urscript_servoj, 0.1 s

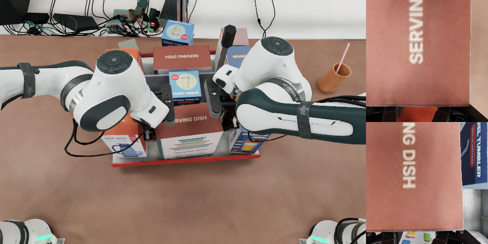R joints 24 1 19 -131 14 137 -64, 375 -127 222, -3 20 -98, 99 14 0, 50. L joints -26 1 -25 -131 -3 137 33, 337 100 224, 2 -12 -99, -99 -14 0, 50. Camera 23 10 926, 44 -1 -90, 0 -100 2
servoj([0.4245, 0.0129, 0.3306, -2.2785, 0.2428, 2.3975, -1.1121]) # right
rq_move(112) # right
servoj([-0.4607, 0.0178, -0.4373, -2.2785, -0.0561, 2.3882, 0.5820]) # left
rq_move(111) # left

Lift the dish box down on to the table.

servoj([0.4455, -0.0291, 0.3474, -2.2321, 0.2908, 2.3577, -1.0942]) # right
rq_move(113) # right
servoj([-0.4727, -0.0106, -0.4495, -2.2151, -0.1078, 2.3654, 0.5941]) # left
